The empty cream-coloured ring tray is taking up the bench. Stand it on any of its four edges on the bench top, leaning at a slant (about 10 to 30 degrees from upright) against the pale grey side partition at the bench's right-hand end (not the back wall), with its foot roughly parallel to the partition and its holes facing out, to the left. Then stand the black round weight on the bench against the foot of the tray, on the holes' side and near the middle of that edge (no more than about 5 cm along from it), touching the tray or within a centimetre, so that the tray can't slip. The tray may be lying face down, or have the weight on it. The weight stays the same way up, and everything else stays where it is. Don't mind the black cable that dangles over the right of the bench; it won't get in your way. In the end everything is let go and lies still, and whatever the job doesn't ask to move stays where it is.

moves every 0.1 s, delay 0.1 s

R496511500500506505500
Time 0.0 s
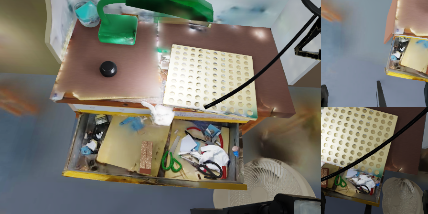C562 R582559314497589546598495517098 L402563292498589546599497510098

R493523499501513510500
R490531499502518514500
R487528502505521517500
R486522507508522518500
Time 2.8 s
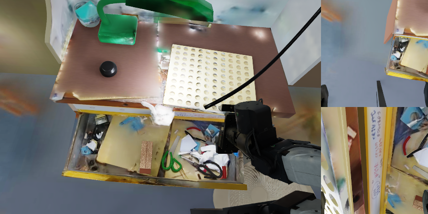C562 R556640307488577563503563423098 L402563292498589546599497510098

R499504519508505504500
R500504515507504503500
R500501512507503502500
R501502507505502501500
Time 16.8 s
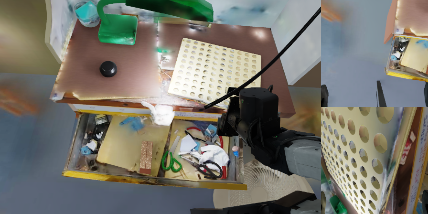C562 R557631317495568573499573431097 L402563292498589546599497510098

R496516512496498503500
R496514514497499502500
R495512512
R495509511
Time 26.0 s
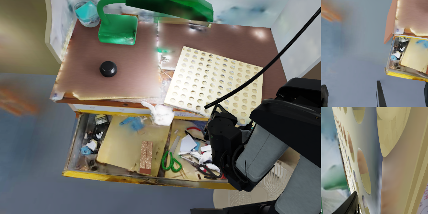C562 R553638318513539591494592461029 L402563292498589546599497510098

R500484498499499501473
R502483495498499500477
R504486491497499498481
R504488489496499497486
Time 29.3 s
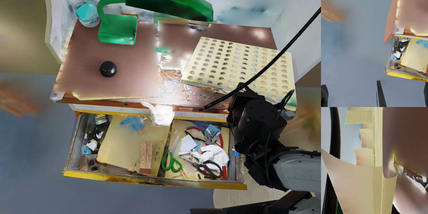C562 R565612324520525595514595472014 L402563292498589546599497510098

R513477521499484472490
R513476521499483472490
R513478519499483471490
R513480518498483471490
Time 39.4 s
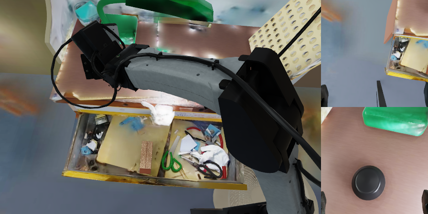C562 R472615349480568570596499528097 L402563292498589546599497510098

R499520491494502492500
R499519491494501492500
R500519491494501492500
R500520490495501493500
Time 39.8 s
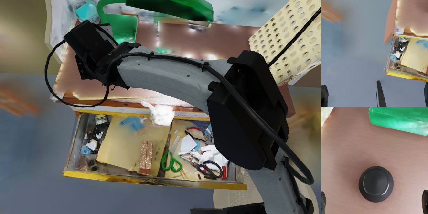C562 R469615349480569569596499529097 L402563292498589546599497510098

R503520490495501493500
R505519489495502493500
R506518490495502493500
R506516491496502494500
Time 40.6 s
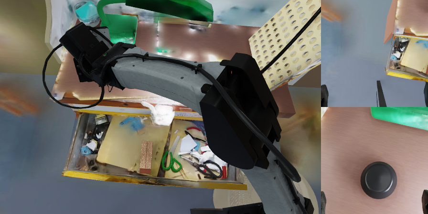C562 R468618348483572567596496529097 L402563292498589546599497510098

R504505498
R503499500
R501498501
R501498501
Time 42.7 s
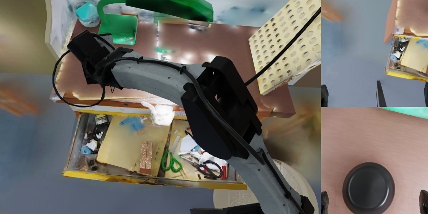C562 R469628353488574566596493526092 L402563292498589546599497510098

R492512509
R492513508
R492512506
R493509505
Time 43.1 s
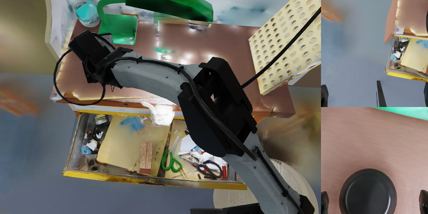C562 R469630356487573567596493526092 L402563292498589546599497510098

R494507504
R493506504500498502488
R493506503499498502488
R494506503499498502494
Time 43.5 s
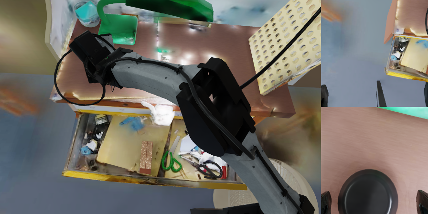C562 R468630356487573567596493527083 L402563292498589546599497510098

R495506502
R498505501
R498502501
R498499500500499500460
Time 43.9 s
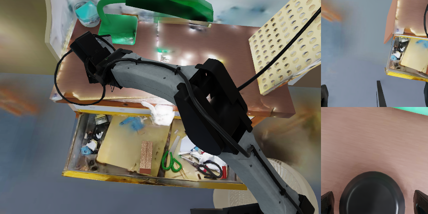C562 R467632357485574566596494528080 L402563292498589546599497510098

R499498500501500500460
R500499500501500500460
R500499500501500500460
R500499500501500500460
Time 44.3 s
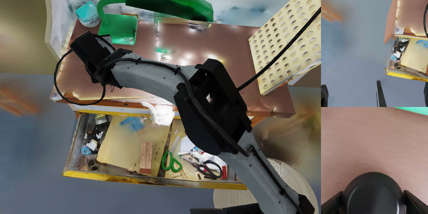C562 R467632357485574565596494529058 L402563292498589546599497510098

R500499500501500500460
hold
hold
hold
hold
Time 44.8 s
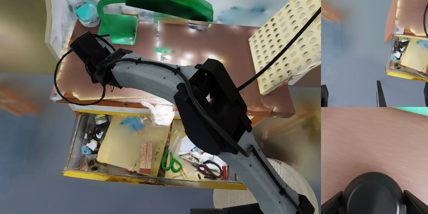C562 R467632357485574566596494529058 L402563292498589546599497510098

hold
hold
R502499499
R502500499
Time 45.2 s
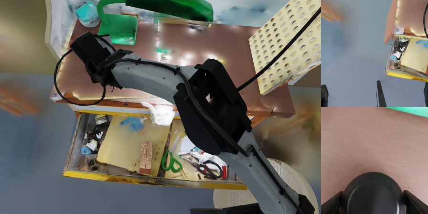C562 R467632357484573566596494529058 L402563292498589546599497510098

R502500499
R502500498
R502500498
R502500498
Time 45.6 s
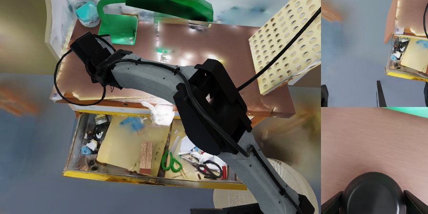C562 R467632357484573567596494529058 L402563292498589546599497510098

R502500498
R502492499
R502484499
R508474499498503499490
R513464500498505499490
R525460503499511499490
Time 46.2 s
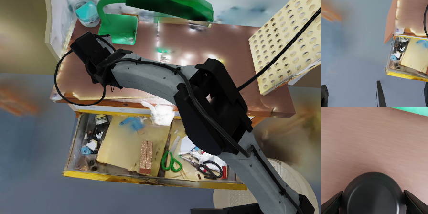C562 R468632356486574565596493528058 L402563292498589546599497510098

R535456507501515501490
R544456512503520502490
R549456515505523503490
R544456517507522504490
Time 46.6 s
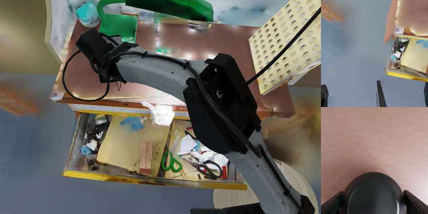C562 R478631354498580560598489518058 L402563292498589546599497510098

R541456516509521505490
R540457515510521505490
R538457514510520505490
R539457516510521504490
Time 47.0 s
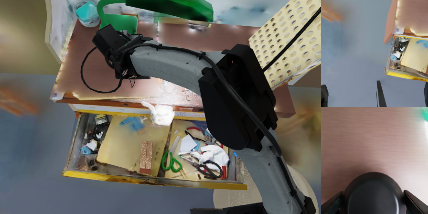C562 R493630355511580558599487500058 L402563292498589546599497510098

R542458516510522504490
R544459515511522503490
R547461513510521502490
R547462513510521502490
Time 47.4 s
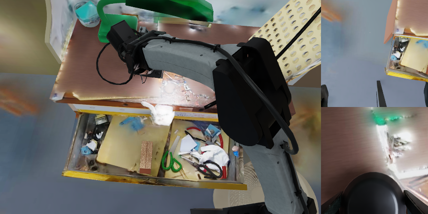C562 R506629356522580556597487481058 L402563292498589546599497510098

R547463513511521502490
R548464513511521501490
R549465512511520501490
R549466512511520500490
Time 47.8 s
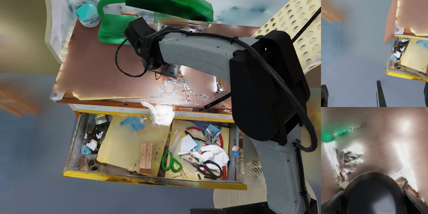C562 R520628356532580551592487464058 L402563292498589546599497510098

R535466511511515500490
R535466512511515499490
R538468511510515499490
R545469510510517499490
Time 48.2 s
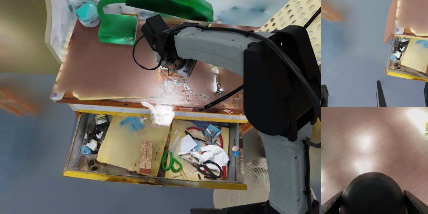C562 R532628357539579547586487450058 L402563292498589546599497510098

R536469510510513499490
R539469511510514498490
R541469512510515497490
R545470512510516497490
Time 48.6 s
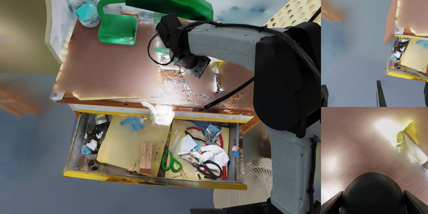C562 R543628358545579542578488439058 L402563292498589546599497510098

R534470509509513497490
R539472509509514497490
R542473510509514496490
R548475511509516496490
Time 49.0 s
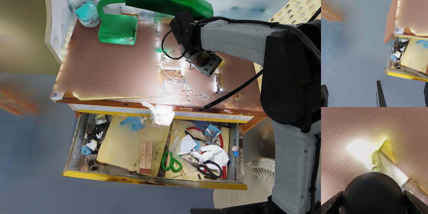C562 R553629359550578537570489430058 L402563292498589546599497510098

R537474509508512496490
R540476510508513495490
R541478510507513495490
R543480510507514495490
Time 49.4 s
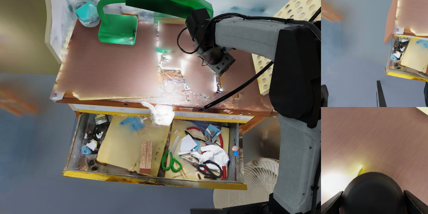C562 R565629360554578532561490421058 L402563292498589546599497510098

R535480510507512495490
R533481511507511494490
R528482512506509494490
R526484512506508494490
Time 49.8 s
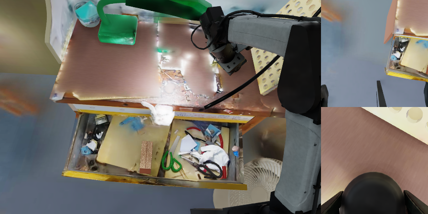C562 R575628360557578527551491415058 L402563292498589546599497510098

R523486511505508494490
R520489510504507494490
R520489510504506494490
R519488509504506494490
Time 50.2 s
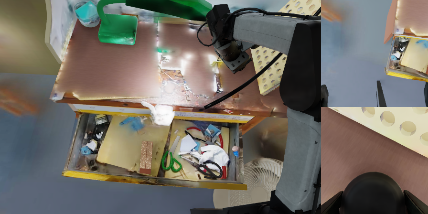C562 R579628361558577525547493412058 L402563292498589546599497510098

R518487508504505494490
R517487509504505494490
R516488509504505494490
R513488509504505494490
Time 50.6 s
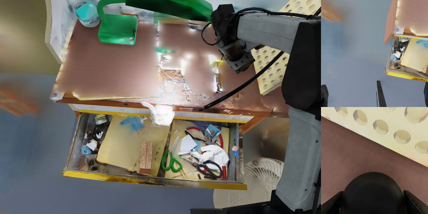C562 R582629362559577523544493411058 L402563292498589546599497510098

R511487509504504494490
R509486508503503493490
R509486508503503493490
R509486508503503493490
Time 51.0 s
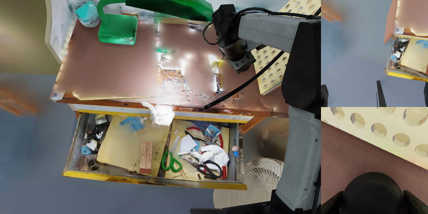C562 R583629362559577522543493410058 L402563292498589546599497510098

R508486508504503494490
R507488506503502494490
R506491503502501495490
R505495501501501497490
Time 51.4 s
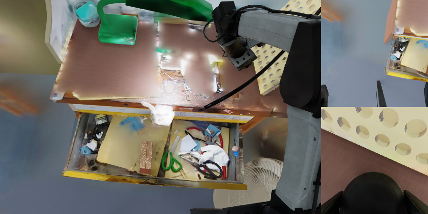C562 R584626364562575523541494409058 L402563292498589546599497510098

R503498500
hold
hold
hold
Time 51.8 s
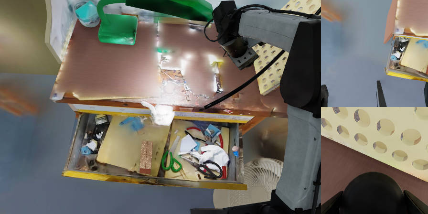C562 R585626364564573523540493409058 L402563292498589546599497510098

hold
R503505500
R507508500
R509510500
R509513498
R508514497
R505512497
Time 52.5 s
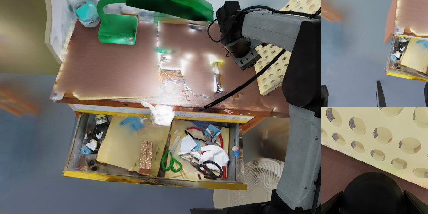C562 R588627364565573523539495408058 L402563292498589546599497510098

R503512498
R501513499
R501513498
R500512498
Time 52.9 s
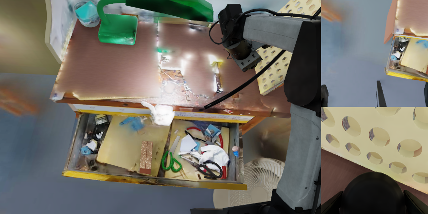C562 R590628364565572523539495408058 L402563292498589546599497510098

R500511497498498501490
R499510497498498501490
R498510497498498501490
R498510497498498501490
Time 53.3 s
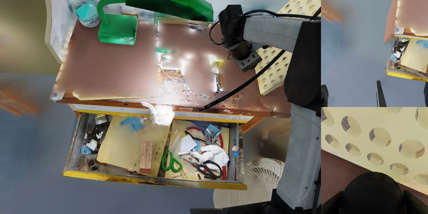C562 R590629364565572524539495408058 L402563292498589546599497510098

R498510496498498501490
R498508497498498501490
R498505499
R498501501
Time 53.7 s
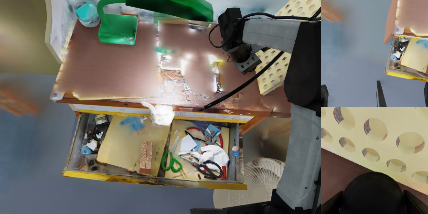C562 R590631363565572523540493409058 L402563292498589546599497510098

R498501501
R498501500
hold
hold
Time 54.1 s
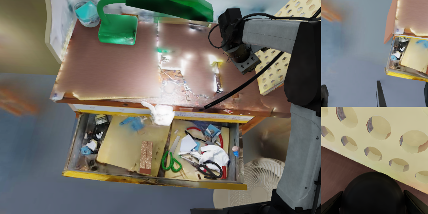C562 R590631364565573524541494409058 L402563292498589546599497510098

hold
R499500500500500501514
R499500500500500501510
R499500500500500500509
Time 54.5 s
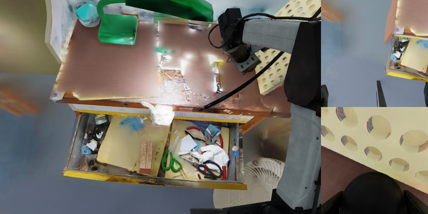C562 R590631364564573524541494409064 L402563292498589546599497510098

hold
hold
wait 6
R495492496
R490484495
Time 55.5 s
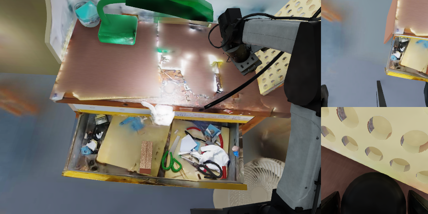C562 R590631364564573524541494409068 L402563292498589546599497510098

R487473493
R483462494
R483453490503501501507
R485450486503501500507
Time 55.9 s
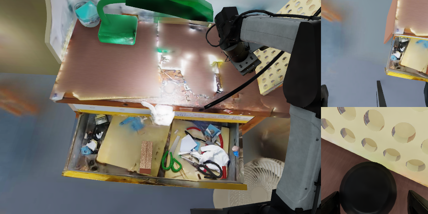C562 R586627361564574521541491409070 L402563292498589546599497510098

R488452477503501500514
R490456471502501500510
R494470476501501499505
R498484483
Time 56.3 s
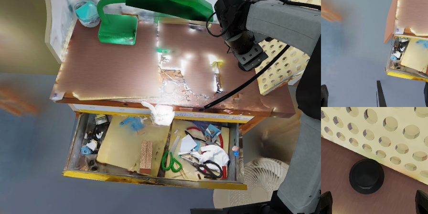C562 R582614356563574524541495409084 L402563292498589546599497510098

R501496491
R501501493
R501500495
R501500495
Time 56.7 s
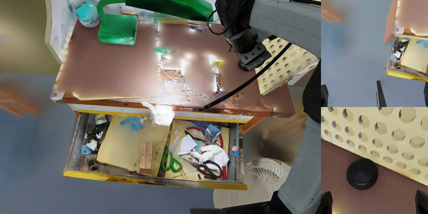C562 R582611354563574524541495409084 L402563292498589546599497510098

R501499496
R500498498
R499497500
R499497500
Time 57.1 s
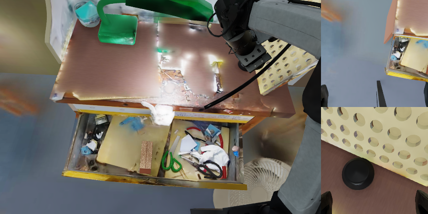C562 R582612353564573523540493409084 L402563292498589546599497510098

R500497500
R500497500
R500497501
hold
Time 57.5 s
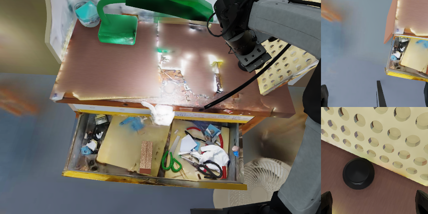C562 R582611353565573523540493409084 L402563292498589546599497510098

hold
hold
hold
hold
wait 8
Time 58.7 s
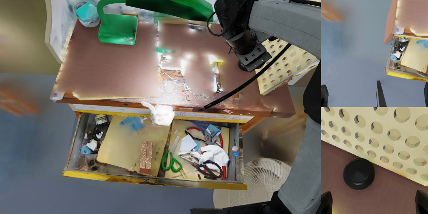C562 R582611353564573523540494409084 L402563292498589546599497510098

done
